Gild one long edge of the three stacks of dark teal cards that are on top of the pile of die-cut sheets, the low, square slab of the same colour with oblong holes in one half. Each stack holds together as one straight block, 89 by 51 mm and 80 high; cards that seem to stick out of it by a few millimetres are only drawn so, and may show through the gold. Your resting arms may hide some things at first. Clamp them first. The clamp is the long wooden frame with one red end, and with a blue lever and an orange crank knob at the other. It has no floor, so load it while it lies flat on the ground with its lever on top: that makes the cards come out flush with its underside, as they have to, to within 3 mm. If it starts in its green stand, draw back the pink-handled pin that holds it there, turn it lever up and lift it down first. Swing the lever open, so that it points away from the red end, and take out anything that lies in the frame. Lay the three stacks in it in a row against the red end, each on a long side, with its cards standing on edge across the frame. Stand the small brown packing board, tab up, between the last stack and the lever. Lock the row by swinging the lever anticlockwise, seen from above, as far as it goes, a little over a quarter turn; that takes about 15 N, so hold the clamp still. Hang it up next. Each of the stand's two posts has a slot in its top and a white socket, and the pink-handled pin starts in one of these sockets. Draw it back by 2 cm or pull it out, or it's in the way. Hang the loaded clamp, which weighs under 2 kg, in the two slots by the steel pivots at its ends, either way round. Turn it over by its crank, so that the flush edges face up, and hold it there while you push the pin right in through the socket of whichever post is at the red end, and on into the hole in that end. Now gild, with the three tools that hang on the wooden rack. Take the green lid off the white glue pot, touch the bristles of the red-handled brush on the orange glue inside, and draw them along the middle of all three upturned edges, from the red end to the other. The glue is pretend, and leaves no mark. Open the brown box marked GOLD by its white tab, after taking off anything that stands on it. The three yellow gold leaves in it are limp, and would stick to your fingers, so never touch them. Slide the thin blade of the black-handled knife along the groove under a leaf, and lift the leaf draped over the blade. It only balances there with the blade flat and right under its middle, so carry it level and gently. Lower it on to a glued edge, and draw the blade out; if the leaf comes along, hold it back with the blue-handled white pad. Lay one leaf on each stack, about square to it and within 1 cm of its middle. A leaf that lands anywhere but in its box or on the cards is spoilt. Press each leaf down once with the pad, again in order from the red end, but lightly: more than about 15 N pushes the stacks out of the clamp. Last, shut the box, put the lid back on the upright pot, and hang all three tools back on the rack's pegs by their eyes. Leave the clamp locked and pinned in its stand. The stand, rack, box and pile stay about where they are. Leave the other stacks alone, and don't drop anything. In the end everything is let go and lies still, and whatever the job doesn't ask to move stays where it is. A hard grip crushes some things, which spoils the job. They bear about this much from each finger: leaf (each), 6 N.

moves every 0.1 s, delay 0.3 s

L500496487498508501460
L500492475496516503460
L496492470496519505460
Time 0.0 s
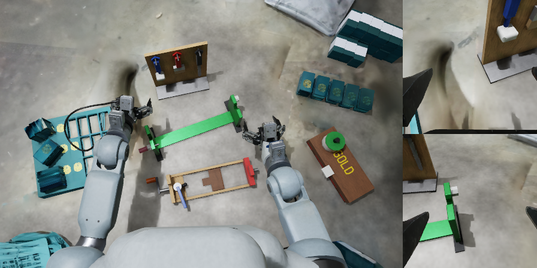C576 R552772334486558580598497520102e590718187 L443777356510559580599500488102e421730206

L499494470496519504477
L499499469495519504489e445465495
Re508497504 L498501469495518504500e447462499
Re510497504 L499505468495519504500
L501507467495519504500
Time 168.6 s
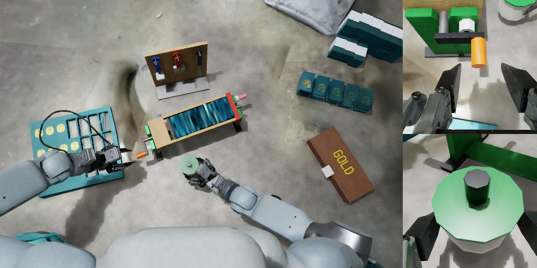C576 R487820297434560545556500583074e599722225 L439793300561576523535500407044e363662241

R497506501501499500490
R496506501
R497505502
R497504501
R498502501
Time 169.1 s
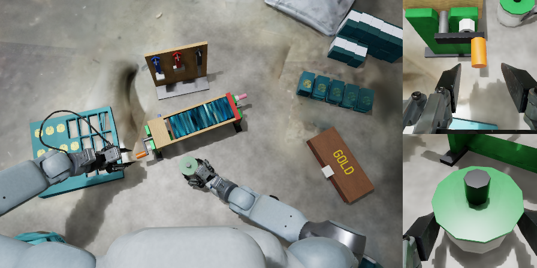C576 R486825297434560545556499583074e596724226 L439793300561576523535500407044e363662241

hold
hold
hold
R500500500500500500528
R500500500500500500528
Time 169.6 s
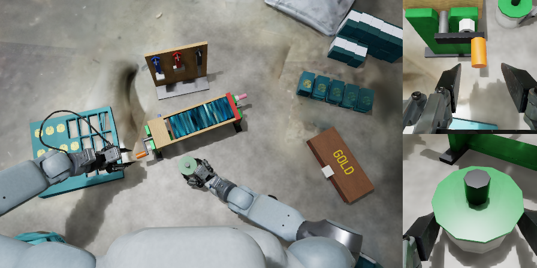C576 R485826297434560545556499583074e595725226 L439793300561576523535500407044e363662241

R500500500500500500522
R500500500500500500507
hold
hold
hold
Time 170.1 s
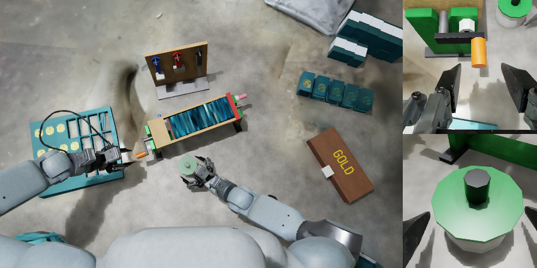C576 R486827297434560545556499583100e596724226 L439793300561576523535500407044e363662241

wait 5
R508489494
R517478489
R521473485
R511481490
R513481493500501501500
R522478495500503500500
R520484495
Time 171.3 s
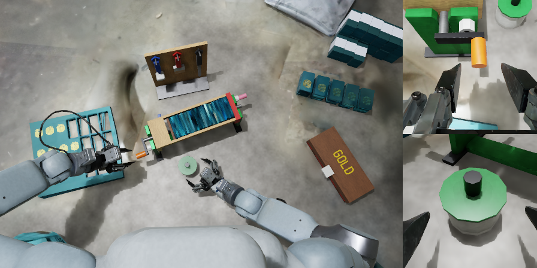C576 R492819294434560545556499583101e603719223 L439793300561576523535500407044e363662241

R517491505499507501492
R523496516499512501492
R529499521500513500484
R528499521501513500484
R529500520500514500484
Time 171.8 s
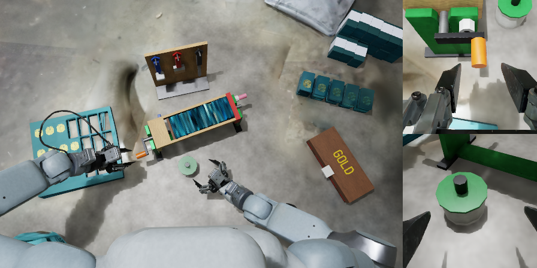C576 R501812294438560550563500578097e610714219 L439793300561576523535500407044e363662241

R530501518500515500484
R531500516500515500486
R531500514500515500491e502498495
R533500512500515500500e502497495
R533500509500515500500
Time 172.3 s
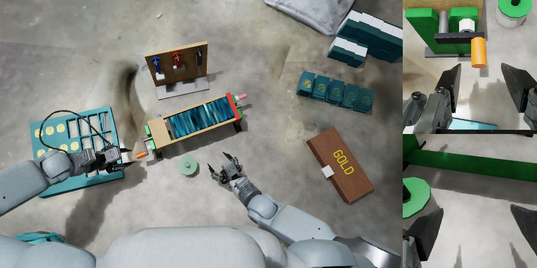C576 R516812304452560565580499560072e611712215 L439793300561576523535500407044e363662241

R534500505500516500500
R534500503500517500500
R534500501500517500500
R534500500500516500500
R535500499500516501500
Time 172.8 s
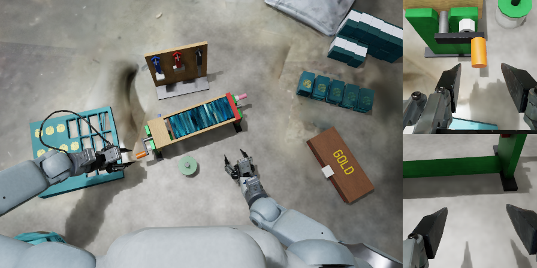C576 R534812309473560576594499534066e611712211 L439793300561576523535500407044e363662241

R535500499500517501500
R533500498499516500500 L510489499499498500505
R529500498500514500500 L521478497499496501505
R521499500500510500500 L523477499
R525501499500511500500e499501499 L526480498500498499500
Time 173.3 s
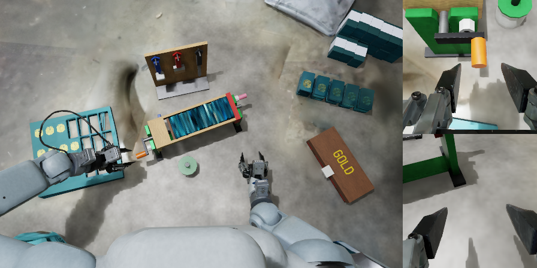C576 R552812309497560580600499505066e609712205 L439793299560577523536500407045e363662240

R533500499500515500500e498501499 L527482498500496501500
R535501499500516500500 L535482496500495501500
R535500500500516500500 L538484495499495500500
R536501498500517500500 L539490494499496500500
R536500498500517500500 L539495494499496500500
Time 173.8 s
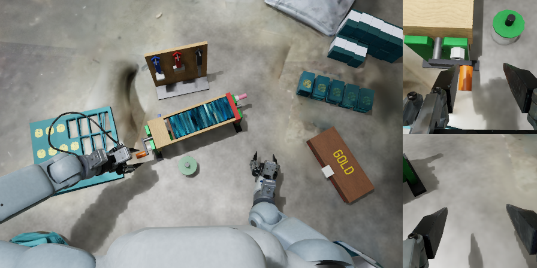C576 R567812308516559579598500481066e608713202 L450784298556578527543500410049e362659238

R536500494500516500500 L538501492499496500500
R536500492500516500500 L537505492499495501500
R535501488500516500500 L535512492498496501500
R534500487500515500500 L534516493499497500500e513531517
R534501484500515500500 L525524495499496501500e514533514
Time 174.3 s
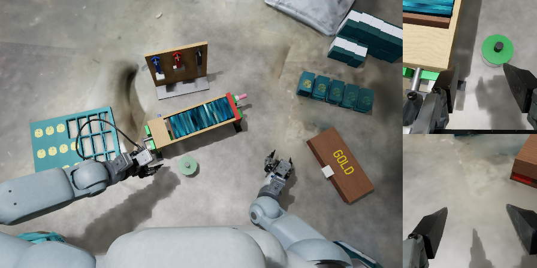C576 R585811306538559571588500453066e604715200 L467782296552580531552500415049e364664243

R533501483500515499500 L520529495499496501500
R532501481499514499500 L515532496
R531501481499514500500 L513533497499498500500
R519500488500508500500 L506522499
R516500489500507500500 L505520500
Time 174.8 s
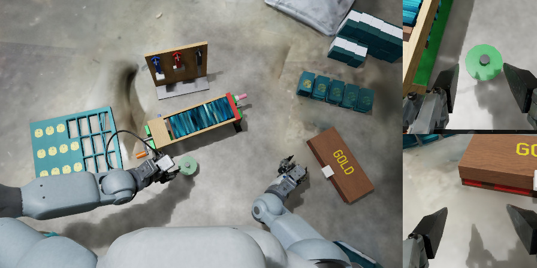C576 R602811299556559558572500431066e602716197 L481792293548581533557500418049e371678252

R518501485500508500500 L506521502
R519500486500508500500 L507521501500499501500
R511501491500505500500e493501490 L503513501
R509501493500504500500e491502489 L503510501
R509502490500504500500 L503511503
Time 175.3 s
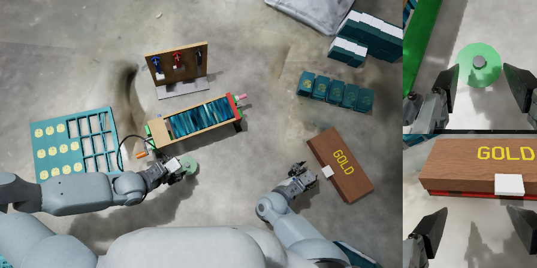C576 R612811292564559549560500420066e601715195 L486803293548581534559499419049e377687256

R511501491499504500500 L504511503
R508501492499503500500 L503509503e504509498
R507499494500503500500e493501493 L503508503e504508497
R507500494500503500500e491502491 L502508502
R506500494500503500500 L503507502
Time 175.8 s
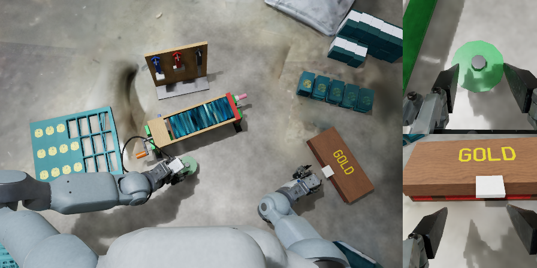C576 R616812288567560544555500416066e599716192 L487808294547581534559499419049e380691258

R506500494500503499500 L503507503
R504500496 L502504502
R502501498
hold
hold
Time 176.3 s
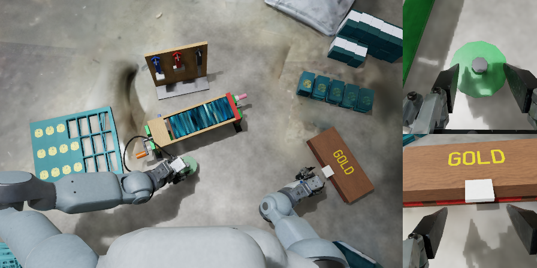C576 R619811286569559541551500414066e596716190 L488812295547582534559499419049e382694258

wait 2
R507505503 L502505501
R512509506 L502508501
R514509507 L501509501
R509505504 L500506501
R507504503 L500504500
R506504503e494503498 L500504500
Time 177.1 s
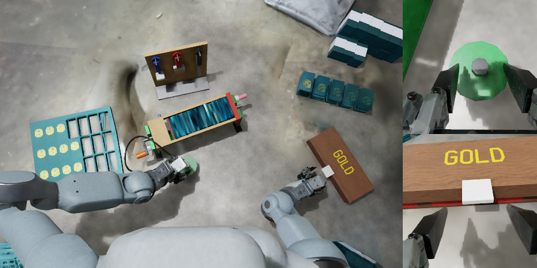C576 R622814287570559540550500414066e596717191 L489814295547581534559499420049e383695258

R507504504e493504498 L500505500
R506505502 L501505500
R507505501 L500504500
R506504503 L500504500
R505504503 L500504500
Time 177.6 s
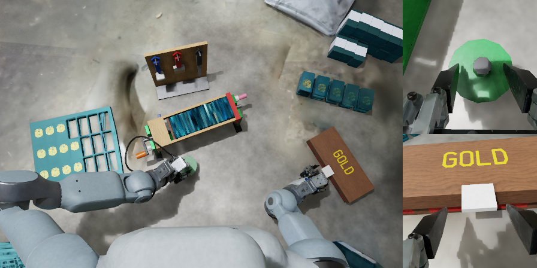C576 R625816288570559541550500414066e594718192 L489816295547581534559499420049e384696259

R503502502500500500494 L501502499500500500494
R501501501500500500494 L500501499500500500494
R500500501500500500488 L500500500500500500488
R500500500500500500488 L500500500500500500488
R500500500500500500488 L500500500500500500488
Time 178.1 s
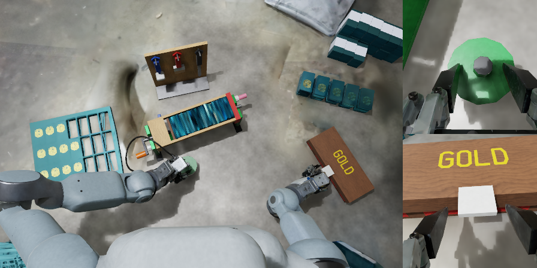C576 R627818289570559540550500414063e594719193 L489817296547581534559499420046e385697259

R500500500500500500488 L500500500500500500488
R500500500500500500488 L500500500500500500488
R500500500500500500488 L500500500500500500488
R500500500500500500488 L500500500500500500488
R499500501500500500488 L500500500500500500489
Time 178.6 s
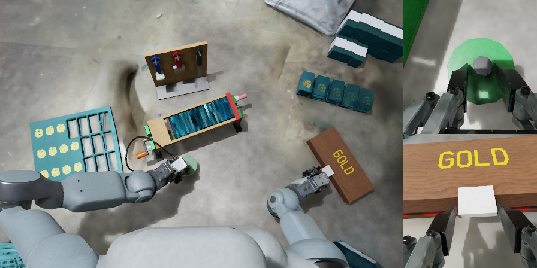C576 R627818289570559540550500413044e594719193 L489817296547581534559499420027e385697259

R499500500500500500494 L500500500500500501490
R499500500500500500494 L500500500500500501494
R499500501500500500494 L500500499500500500494
R499500500500500500504 L499501499500500500494
L499501499499500500504
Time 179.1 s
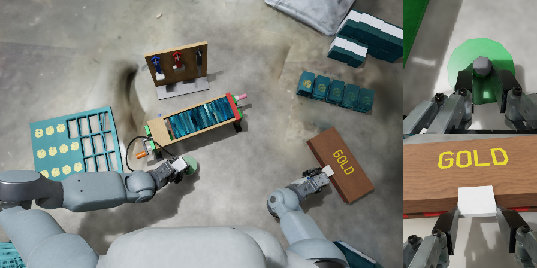C576 R627818289570559540550500413040e594719193 L489817296547582534559500420019e385697259

hold
hold
hold
hold
R500494501499500501500
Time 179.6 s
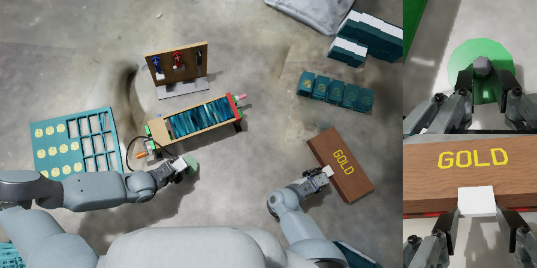C576 R627818289570559540550500413040e595718193 L490817295547582534559499420019e385697259

R500488501498500503500
R501484501498499503500
R502482502499499503500
R503481502499500503500
R504480503499500503500
R505480504499500504500
R507479504498500504500
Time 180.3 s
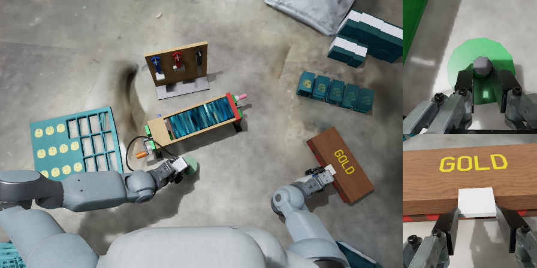C576 R628812289567564538550499414040e599715191 L490817295547582534559499420019e385697259

R508478505498500503500
R510479506499500503500
R511479507499500504500
R513478508498500504500
R516478510498500503500
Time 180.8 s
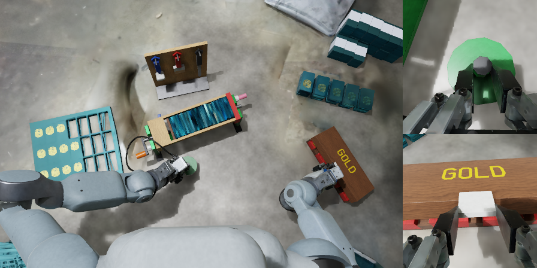C576 R630803291562570535550499413040e606709190 L490817295547582534559499420019e385697259

R517478510499499503500
R519479511499500503500
R520480512498500503500
R521481513498500503500e516485509
R523481514499500503500
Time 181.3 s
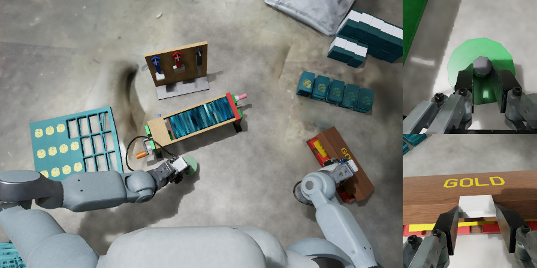C576 R635795293556577532550500414040e613702191 L490817295547582534559499420019e385697259

R521485513499500502500 L499485499
R519488512500500502500 L497470497
R517490510500500502500 L503461498
R520491512499500502500 L502468490
R521491513498500503500 L495477481
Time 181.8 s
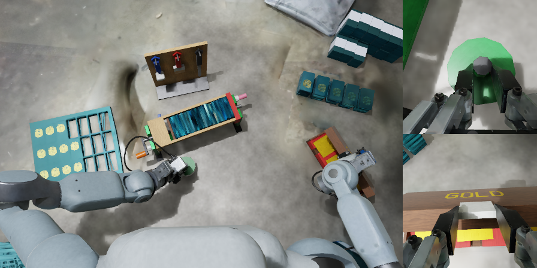C576 R643788298550582529550500414040e619696194 L487815295545583533560499420019e383695258

R523492514499500504500 L489491473
R522493514499500504500 L489499471
R522495513498500503500 L488506472e491498481
R521497513498500503500 L488510473e493500482
R520498512499501503500 L491516477
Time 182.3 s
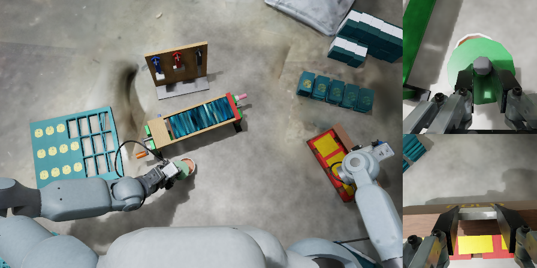C576 R652785302544586526550500414040e623693198 L481806288546582534560500420019e376688253

R519499512499501503500 L491521480
R517500510499500503500 L495523485
R514501509499500503500 L499521489
R511501507 L502517494
R507500505 L503509496
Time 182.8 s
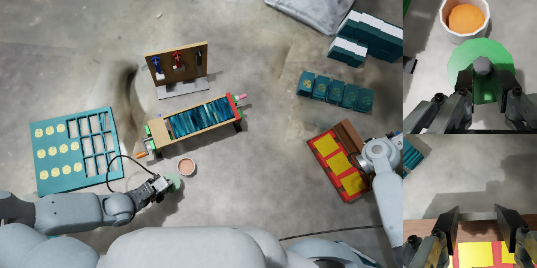C576 R661785307539589523550500414040e626692204 L473814277546582534560500420019e374688246

R505500504 L505507497
R505500504500500501500 L506507499
R504500503 L506508499
R504500503 L506506499
R504500503500500501500e505493506 L507505499
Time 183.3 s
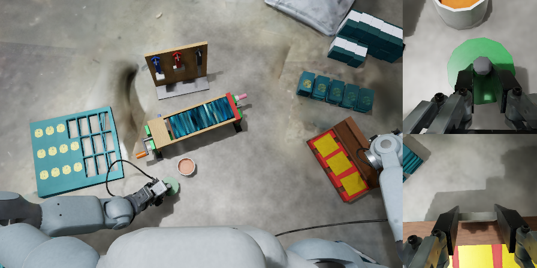C576 R664786309537591521550500414040e627691207 L471822275545583534560500420019e376692246

R504500503e505492506 L507505499
R504500503 L506505499
R503500503500500501500 L506503499
R502500502 L507500499
R502499502 L507499499
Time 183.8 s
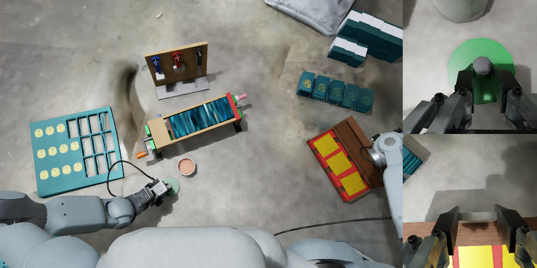C576 R666786310535591521550500414040e628690209 L471826275545583534560500420019e377694247

R501499501 L507498498e500503496
L506498498e500503496
L505498498
L505498498
L505498499
